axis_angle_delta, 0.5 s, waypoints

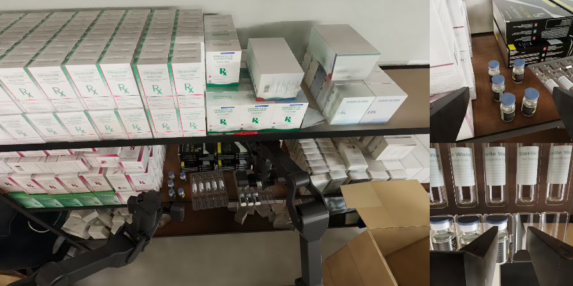R 389 -237 67, -10 -4 -99, 1 -100 4, 23. L 351 127 126, 91 -19 -38, -21 -98 -1, 69. Camera -44 -36 853, 66 -4 -75, -6 -100 0

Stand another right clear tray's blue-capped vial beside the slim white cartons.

right position: -0.5 1.3 -0.5; rotation: 0.11 0.98 0.19 8.5
left position: 0.0 0.0 0.0; rotation: 0.64 0.72 0.27 0.1; gripper: 6.8
